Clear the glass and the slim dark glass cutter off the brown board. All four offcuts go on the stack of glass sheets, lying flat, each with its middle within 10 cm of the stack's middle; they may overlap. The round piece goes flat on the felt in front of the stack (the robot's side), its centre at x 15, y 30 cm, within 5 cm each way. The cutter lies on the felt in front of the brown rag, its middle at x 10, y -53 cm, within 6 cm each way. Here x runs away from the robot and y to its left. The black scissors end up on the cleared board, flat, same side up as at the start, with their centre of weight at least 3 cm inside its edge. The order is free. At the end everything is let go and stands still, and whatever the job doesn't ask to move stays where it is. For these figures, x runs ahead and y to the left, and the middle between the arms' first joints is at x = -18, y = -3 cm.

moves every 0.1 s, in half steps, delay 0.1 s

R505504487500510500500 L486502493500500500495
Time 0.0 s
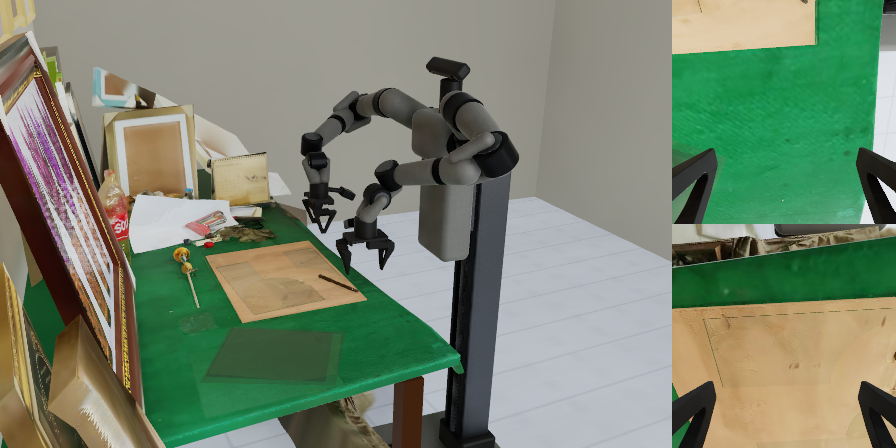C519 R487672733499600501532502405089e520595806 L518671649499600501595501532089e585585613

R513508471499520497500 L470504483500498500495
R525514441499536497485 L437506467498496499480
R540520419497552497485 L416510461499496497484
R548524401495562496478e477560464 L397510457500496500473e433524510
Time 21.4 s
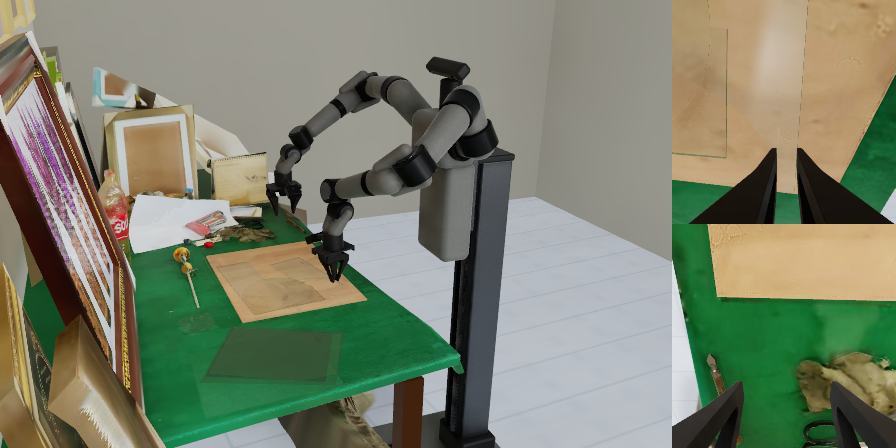C519 R458676770502600499409501460055e526579807 L499690673504600501580496559012e546596631

R477498351488496498505 L482490360498468506490
R478498348486496497506 L484490356499468504490
R479500352488496498500 L482490360499470504490
R476500353488498498506 L480488359499470504490
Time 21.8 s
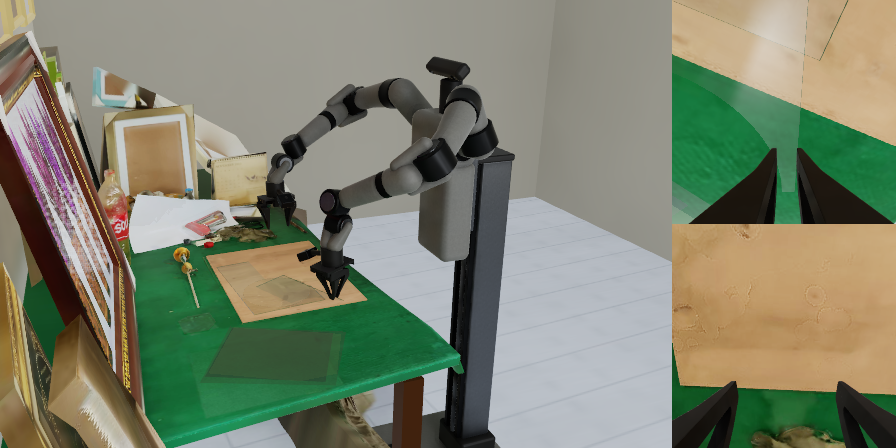C519 R455677741506599491409501458062e515590800 L498690646504600503565495575012e555591624

R476500353488498498505 L482490362499470504490
R477504351488498498507 L484490360497470503490
R481508353488498498505 L487492364499470504490
R489528358492498499500 L489506383499472504490e503520492
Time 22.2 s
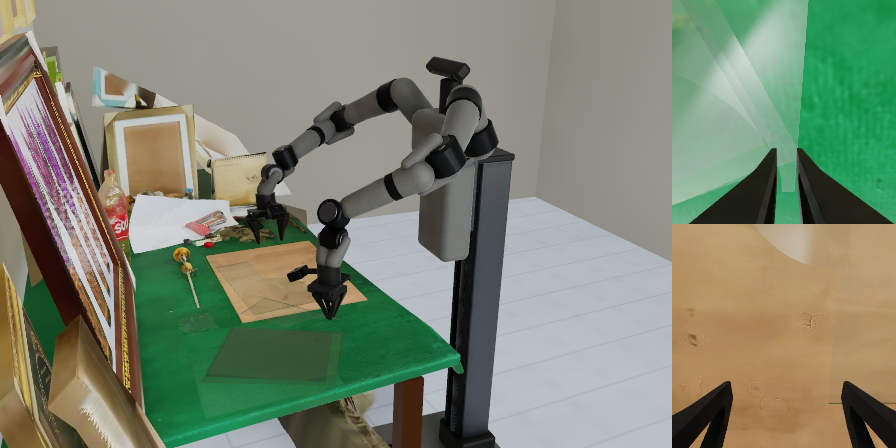C519 R451678713509598484409501458069e505601785 L496689618503600502548497588012e559589621

R495546365 L491522401499474502490
R504554393 L497536448500486500490
R508550418 L495540483
R503536450 L485526507
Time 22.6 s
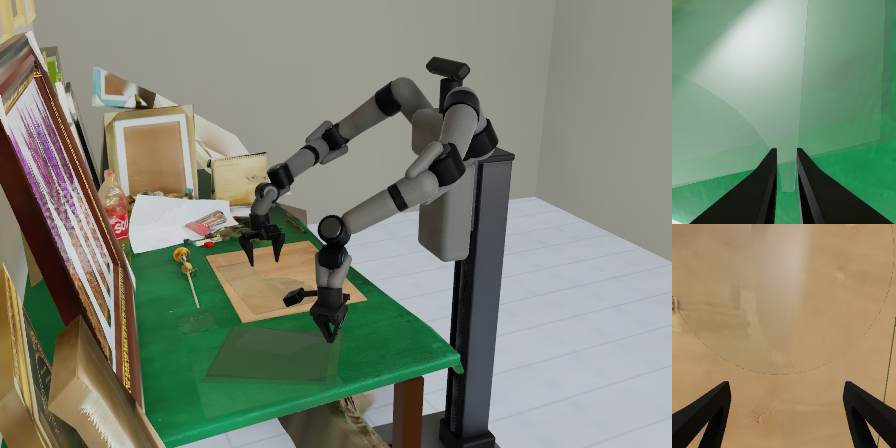C519 R450686687509598481410500456070e499612767 L497695601503600502534498594012e559593621

R498528470 L483514505
R495514485 L489504500501502503519
R492506497 L491502501501502503519
R494502500 L492500504501502503516
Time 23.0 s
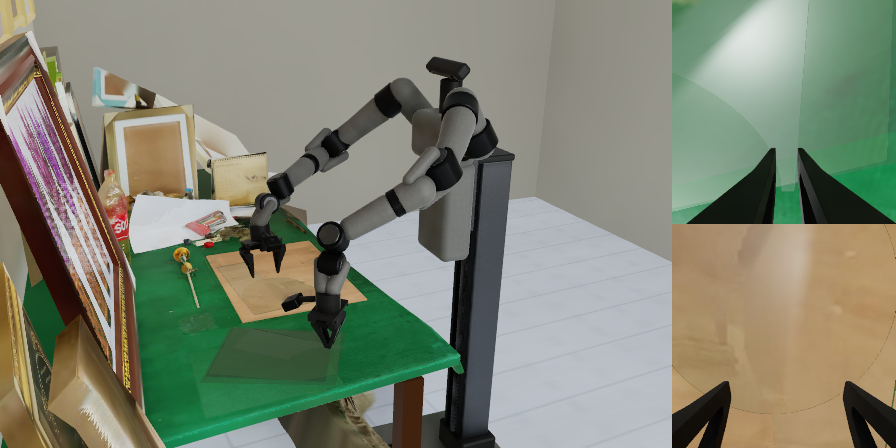C519 R451690684510598482410501457070e499615761 L495697601501600502535497594020e558595621

R494502500 L494500500
R494502500 L495502502
R497502501 L493500502
L495500502
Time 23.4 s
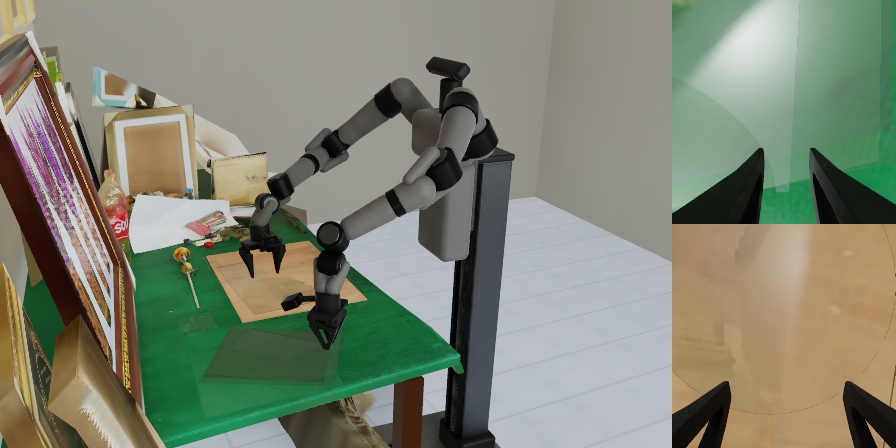C519 R450690684509598481410500457070e499615761 L495697601501600503535497594028e558595621

L495502502
L496502501
hold
hold
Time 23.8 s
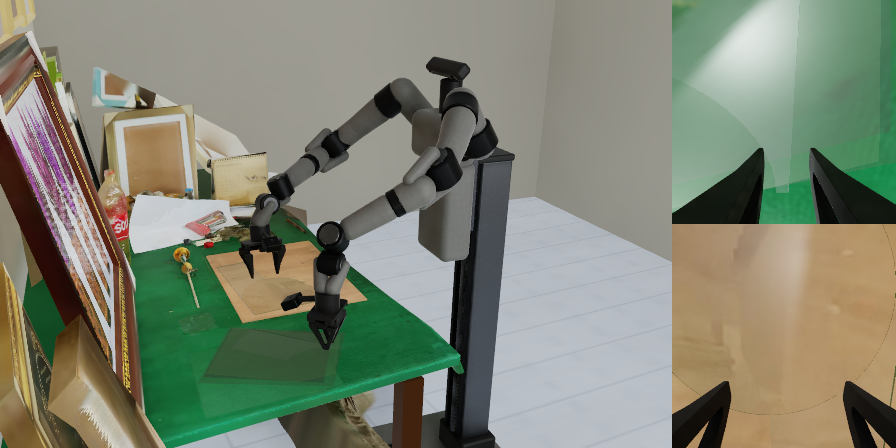C519 R450690684509598481410500457070e499615761 L495697601501600503535497594028e558595621

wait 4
R498512499 L497486503
R499524497 L497472503
R501530498 L493452521498514499500
R502526494 L490436535498528499500
R498516493 L482450568501556498500
